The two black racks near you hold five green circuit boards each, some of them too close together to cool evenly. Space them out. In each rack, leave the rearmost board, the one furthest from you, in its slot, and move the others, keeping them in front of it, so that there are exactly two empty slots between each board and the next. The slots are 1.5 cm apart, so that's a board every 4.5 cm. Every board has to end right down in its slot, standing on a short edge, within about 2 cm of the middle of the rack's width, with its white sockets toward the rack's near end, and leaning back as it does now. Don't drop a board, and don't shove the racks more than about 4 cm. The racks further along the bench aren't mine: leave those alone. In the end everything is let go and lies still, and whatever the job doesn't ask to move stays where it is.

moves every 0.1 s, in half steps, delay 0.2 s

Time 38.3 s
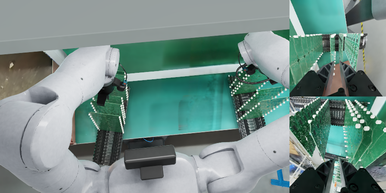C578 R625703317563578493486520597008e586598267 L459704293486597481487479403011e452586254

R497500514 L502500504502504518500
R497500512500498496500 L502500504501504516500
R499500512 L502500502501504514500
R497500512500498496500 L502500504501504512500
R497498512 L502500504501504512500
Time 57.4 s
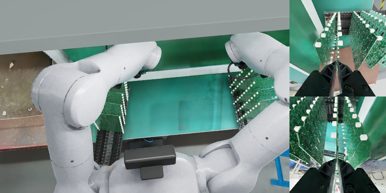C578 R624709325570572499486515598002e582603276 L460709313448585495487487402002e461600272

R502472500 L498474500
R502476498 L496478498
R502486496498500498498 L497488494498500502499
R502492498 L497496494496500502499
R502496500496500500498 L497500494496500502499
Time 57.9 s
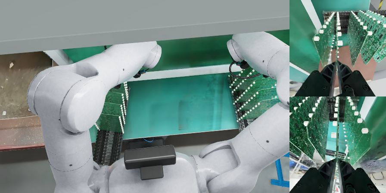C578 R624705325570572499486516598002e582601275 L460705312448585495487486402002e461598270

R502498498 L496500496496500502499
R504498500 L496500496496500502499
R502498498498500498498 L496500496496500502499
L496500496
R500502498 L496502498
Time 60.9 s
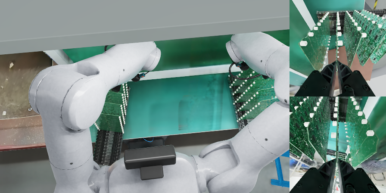C578 R625707324571571497486518597002e582602276 L459708309447584491487481403002e461599271

R498506496
R498506496
R498506496
R498506496
R498506496
R498506496
R498506496
R498506496
R498506496
R498506496
R498506496
R498504496
R499500494
R499498494 L500502500
R498498496
R498498496 L500502500
R498496496 L500504500
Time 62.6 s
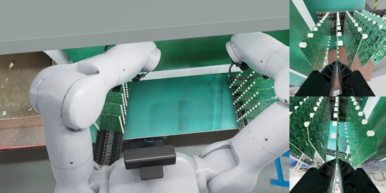C578 R625707324571571498485518597002e582602276 L459708309447584491487481403002e461599271

R500496496 L500506500
R502498498 L500508500
L500506500
hold
hold
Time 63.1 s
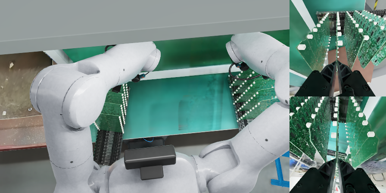C578 R624707323570571497485518597002e582602275 L459709309447584491487481403002e461600272

hold
hold
hold
L500500500500500502529
L500500500500500502529
L500500500500500500519
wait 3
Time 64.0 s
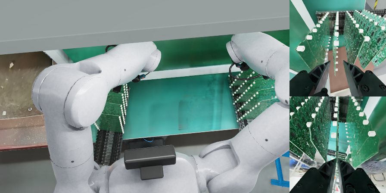C578 R625707323570571497486518597002e582602275 L459710309447584491487481403030e461600272

hold
L503490506498500500500
R500502500 L505480512
L505482514500500500500
L503482508
R500504500 L501480506
L499482508
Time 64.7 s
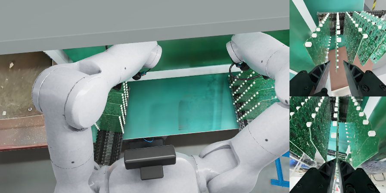C578 R625707323570571497486518597002e582602276 L460706310447584489488479403030e462599271

L500486500
L499486492
R498502500 L499486488
R498504500 L499488490
L499490490
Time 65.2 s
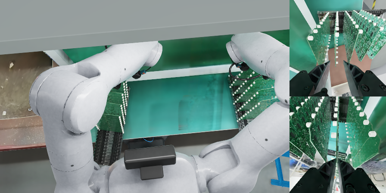C578 R625707323571571497486518597002e582602276 L460702310447584490487480403030e461597269

L499490490
L501494492
L501496492
L501496490
R500502500 L501496492
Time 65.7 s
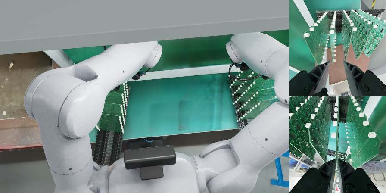C578 R624707323570571497486518597002e582602276 L459700308447584489487480403030e461595267

L501496492
L501496492
L501496492
L501498492
R500502500 L501498492
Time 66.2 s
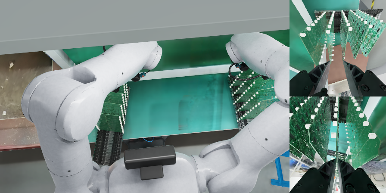C578 R624708323570571497486518597002e582602276 L459699306447584489487480403030e460594266

L501496494
L501496494
L501498492
L501498492
R500502500 L501496494
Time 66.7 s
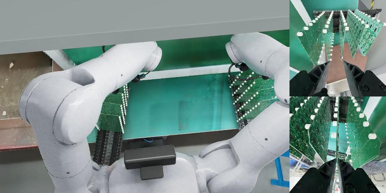C578 R624708323570571497486518597002e582602276 L459699305447584489487480403030e460593265

L501496494
L500498496
hold
hold
hold
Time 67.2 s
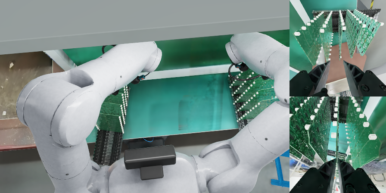C578 R624708323570571497486518597002e582602276 L459698304447584489487480403030e459593264

R500504500
R500506500
R500506500
R500506500
R500506500
R502504500
hold
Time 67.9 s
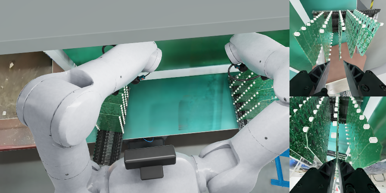C578 R624709323570571497486518597002e582603277 L459698304447584489487480403030e459593264

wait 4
R500502498498500500528
R500502498498500500528
R500500500498500500519
hold
hold
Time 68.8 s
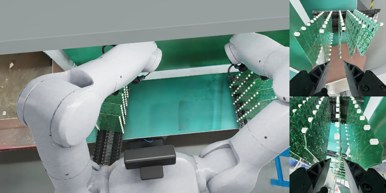C578 R625710323570571497486519597029e582603277 L459698304447584489487480403030e459593264

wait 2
R497490506
R497478510498500502500
R499480510
R501478510
R499476506
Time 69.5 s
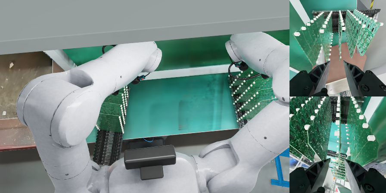C578 R624707324570571496485520597029e581602276 L459698304447584489487480403030e459593264

R502472498
R505474486
R504474480
R503482488
R503490492
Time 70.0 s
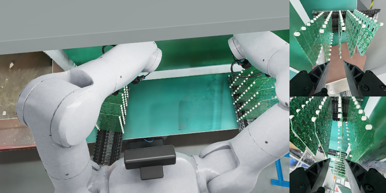C578 R624702323570572496486520597029e581599274 L459698304447584489487480403030e459593264

R503494492
R503494492
R505494492
R505494492
R503494494
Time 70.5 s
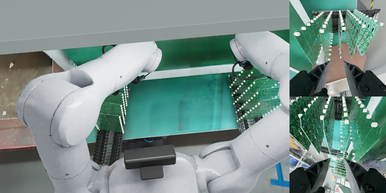C578 R625700320570572495486520597029e581597271 L459698304447584489487480403030e459593264

R502496496
R502496496
R503494494
R503494494
R503494494
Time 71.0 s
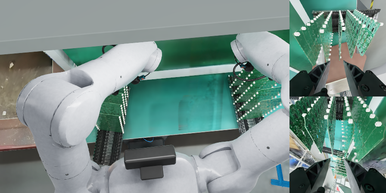C578 R625699319570572495486520597029e581596270 L459698304447584489487480403030e459593264

R504494494
R504494494
R503496494
R502496498
hold
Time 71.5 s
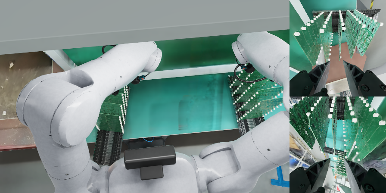C578 R625699318570572495486520597029e581596268 L459698304447584489487480403030e459593264

hold
hold
hold
hold
hold
